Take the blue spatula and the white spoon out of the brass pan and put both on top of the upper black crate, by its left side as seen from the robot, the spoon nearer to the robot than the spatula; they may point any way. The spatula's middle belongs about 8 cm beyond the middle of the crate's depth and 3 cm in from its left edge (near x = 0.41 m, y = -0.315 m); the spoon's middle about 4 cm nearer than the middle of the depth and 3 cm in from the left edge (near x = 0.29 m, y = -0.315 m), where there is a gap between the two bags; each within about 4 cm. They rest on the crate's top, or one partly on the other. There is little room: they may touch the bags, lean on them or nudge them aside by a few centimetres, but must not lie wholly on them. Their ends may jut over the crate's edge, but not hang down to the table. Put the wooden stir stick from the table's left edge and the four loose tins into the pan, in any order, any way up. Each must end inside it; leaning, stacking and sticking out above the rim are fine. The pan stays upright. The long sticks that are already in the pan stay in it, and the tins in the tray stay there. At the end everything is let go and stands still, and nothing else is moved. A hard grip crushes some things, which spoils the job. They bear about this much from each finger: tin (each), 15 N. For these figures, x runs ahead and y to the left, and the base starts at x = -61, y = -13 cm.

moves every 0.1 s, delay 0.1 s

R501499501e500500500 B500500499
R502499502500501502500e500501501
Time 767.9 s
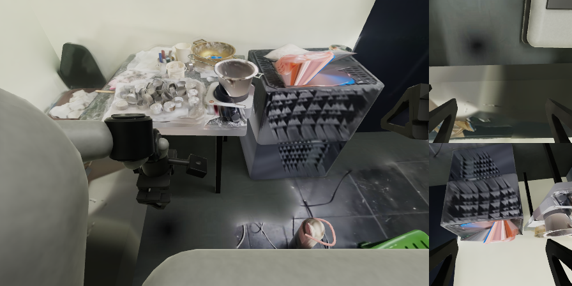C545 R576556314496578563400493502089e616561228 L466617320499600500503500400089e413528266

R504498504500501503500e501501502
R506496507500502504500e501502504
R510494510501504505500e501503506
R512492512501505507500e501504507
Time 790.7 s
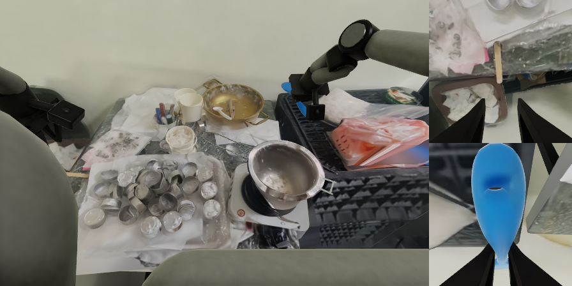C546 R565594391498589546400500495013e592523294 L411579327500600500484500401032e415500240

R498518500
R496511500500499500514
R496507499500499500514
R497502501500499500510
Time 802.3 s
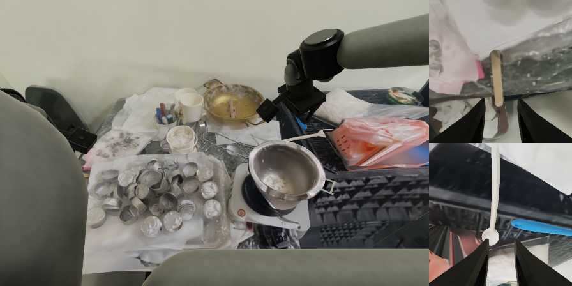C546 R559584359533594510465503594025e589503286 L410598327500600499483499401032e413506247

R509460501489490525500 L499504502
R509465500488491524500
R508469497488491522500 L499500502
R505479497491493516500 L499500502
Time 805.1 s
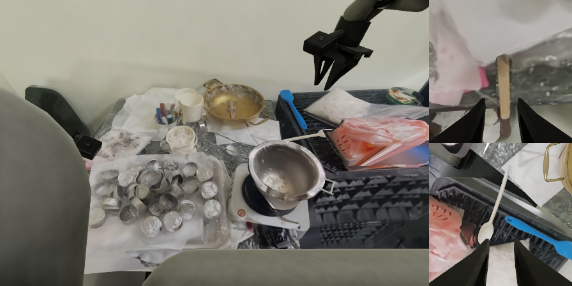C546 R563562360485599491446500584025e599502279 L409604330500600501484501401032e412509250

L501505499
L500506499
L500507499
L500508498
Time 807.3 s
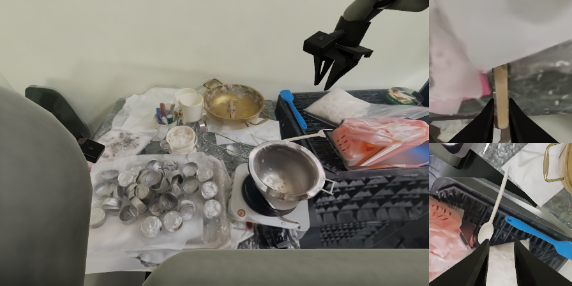C546 R563562360485599491446500584025e599502279 L409607330499600501485501401014e412510252

L500500499500500500495
L500493499500500500505
L500485500
L499470500
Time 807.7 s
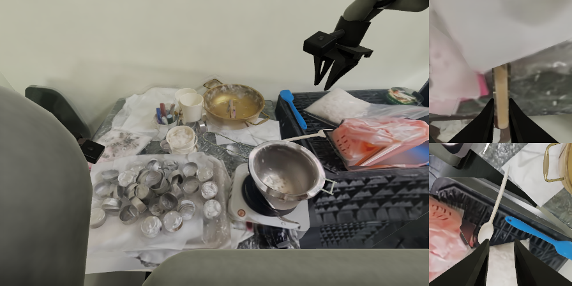C546 R563562360485599491446500584025e599502279 L409606330499600501485501401014e412510251

L499458501
L500468502
L500484504
L501497500
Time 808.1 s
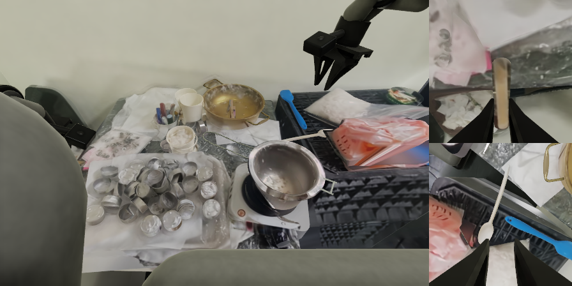C546 R563562360485599491446500584025e599502279 L408594331498600503485503401014e413506247

L502501498
L502501498
L502500498
hold
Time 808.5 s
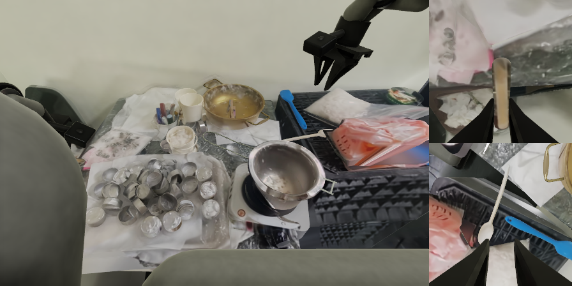C546 R563562360485599491446500584025e599502279 L408594330499600502485502401014e413505247

hold
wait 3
L510493506
L520487512500501500500
L535477522500502501500
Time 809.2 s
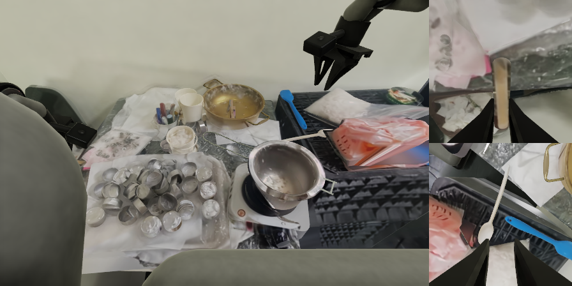C546 R563562360485599491446500584025e599502279 L411594330499600500485500401014e413506248

L546467531502502502500
L554465535502503501500
L555468534502503501500
L557475535502503501500
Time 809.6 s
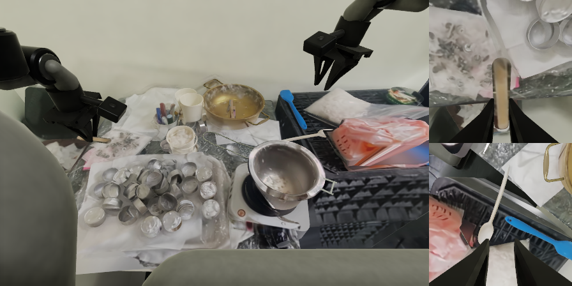C546 R563562360485599491446500584025e599502279 L427583340497600500483500402014e414506254

L560479536501503501500
L561486536501503502500
L561490537502503502500
L561495536502503501500
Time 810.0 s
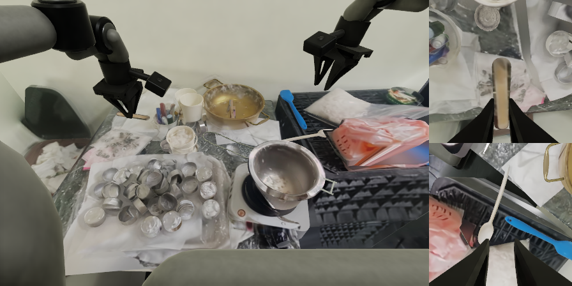C546 R563562360485599491446500584025e599502279 L450577353495600500479499402014e418511269

L562496537502503501500
L562497537e541504547
L563497536501502501500e548500544
L564495536502503501500
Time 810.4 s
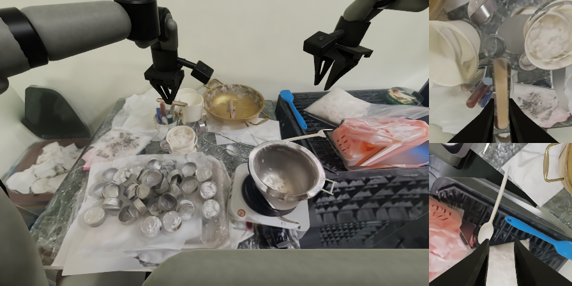C546 R563562360485599491446500584025e599502279 L472577367494600501477499403014e431516287

L565496536502504501500
L564501534501503502500
L564507533501503502500e570503528
L554527523501504501500e561508519
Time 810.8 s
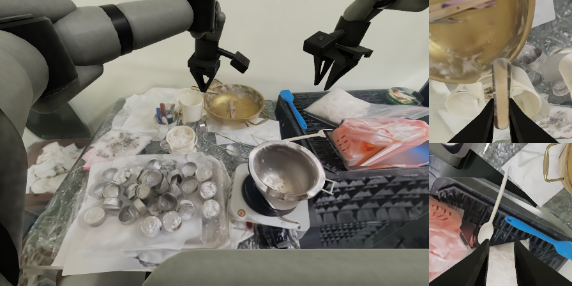C546 R563562360485599491446500584025e599502279 L494577381491600502475499403014e451519301

L541540518502504501500
L521546509501503501500
L507548502
L502535502
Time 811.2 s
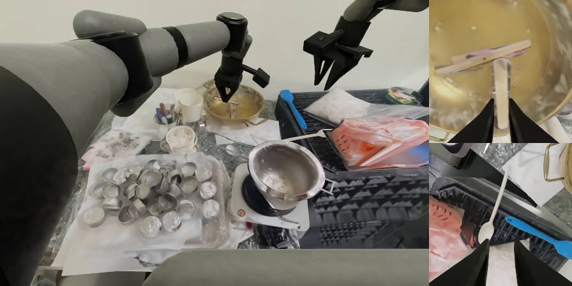C546 R563562360485599491446500584025e599502279 L507592386490600502471499404014e468525307

L500528503
L503520502e509504501
L503515502e509502500
L503507502501501500514
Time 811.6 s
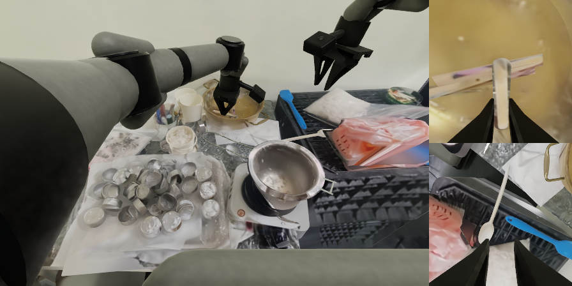C546 R563562360485599491446500584025e599502279 L506604386489599501471498404014e470529307

L503501503502501500511
L502499504502501500507
L501499503
L501499503
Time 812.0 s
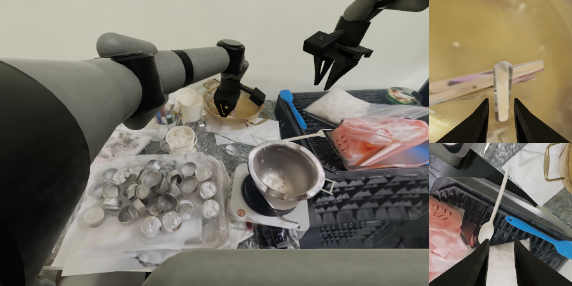C546 R563562360485599491446500584025e599502279 L507604386489599502470499405025e471530307

L501499503
L501499502
L501499501
hold
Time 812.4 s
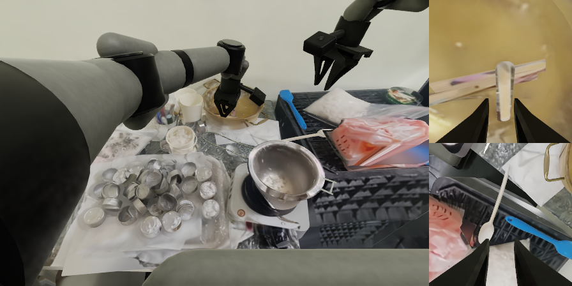C546 R563562360485599491446500584025e599502279 L507604387490599503470500405025e470529307

hold
L500485500
L500472499
L493455494501493496500
L483447490501485492500
L466447483501480490522
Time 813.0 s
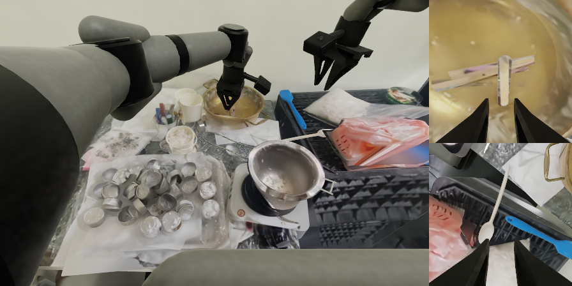C546 R563562360485599491446500584025e599502279 L509592385495600505474503403025e465524306

L456450476501478488522
L449464470503477486513
L444477468503475486500
L439490463502475486500e436491454
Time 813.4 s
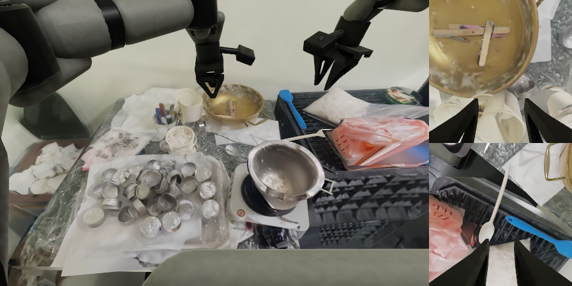C546 R563562360485599491446500584025e599502279 L496575375512599508504508400046e444514296

L437500459501476486500
L437503458501475486500
L438505460501473485500
L441513460501477488500
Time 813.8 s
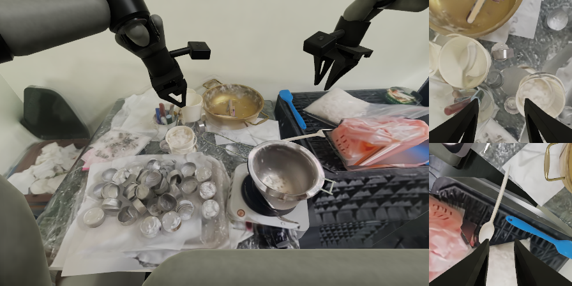C546 R563562360485599491446500584025e599502279 L475572360529594519537507408046e422512276

L443520461500482490500
L459519470500487492500
L469519478499488494500
L488511489499494497500
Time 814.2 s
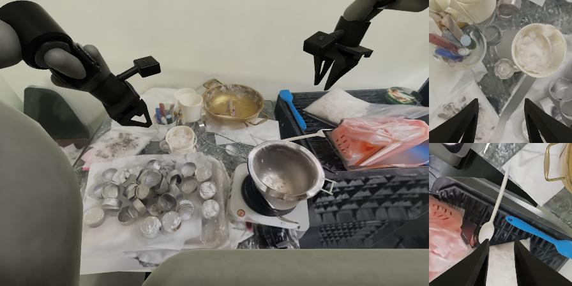C546 R563562360485599491446500584025e599502279 L456578347536589529559503419046e413509257

L497504494
L500500498
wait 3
L502503501501506499506
L503507504502512499506
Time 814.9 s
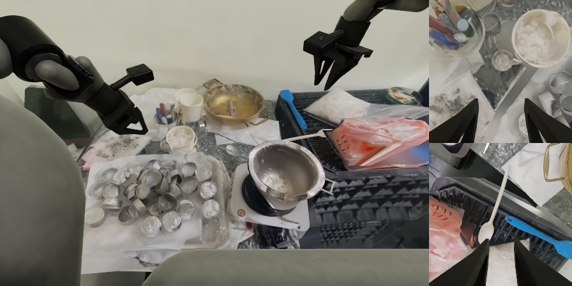C546 R563562360485599491446500584025e599502279 L455581346537588529559502419048e413509255

L504515506501521499500
L504520509502526500500
L508521509502528499500
L510521507501527498500
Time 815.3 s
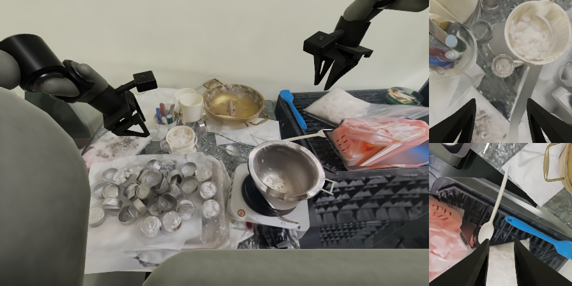C546 R563562360485599491446500584025e599502279 L456586349544587521534505406051e412512257

L506516506501520499500
L505511503500514499500
L504505501500507499500
L501502501
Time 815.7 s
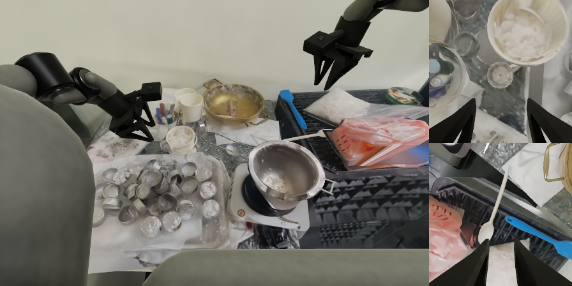C546 R563562360485599491446500584025e599502279 L458591351549586511510507401051e412518263

hold
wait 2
L505510501
L510519502
L514525502
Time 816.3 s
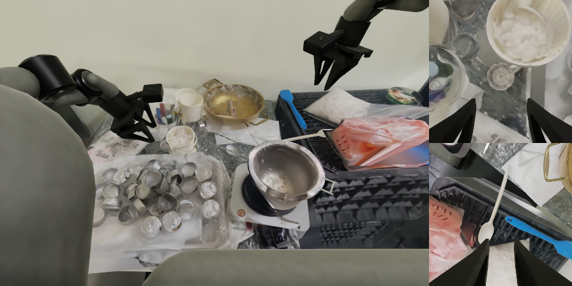C546 R563562360485599491446500584025e599502279 L459593352549586510508507401051e412520264

L514525502
L510522501
L508518500
L506514501
